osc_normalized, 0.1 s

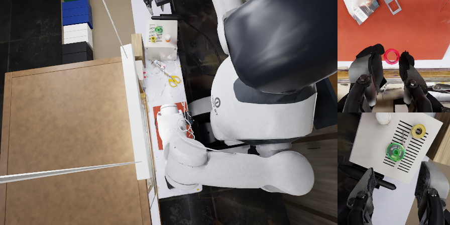R 259 -588 298, -9 38 -92, 97 23 0, 57. L 288 -20 81, 0 0 -100, 2 100 0, 18. Camera 318 149 1094, -4 -24 -97, -99 16 0

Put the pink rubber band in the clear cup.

[0.000, 0.000, 0.000, 0.000, 0.000, 0.000, 0.06, 0.059, 0.152, 0.066, 0.002, -0.004, 0.150, 1.00]
